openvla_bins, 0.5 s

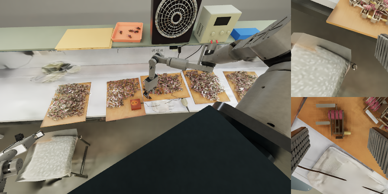R 40 -17 964, -1 57 82, 73 -56 40, 63. L -682 231 725, -38 -12 92, 86 -41 30, 81. Base. Head -31 54. Camera 833, 0 -58 -81

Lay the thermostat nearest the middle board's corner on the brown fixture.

129 135 134 128 130 127 163 128 128 128 128 128 128 255 128 128 128 128 128
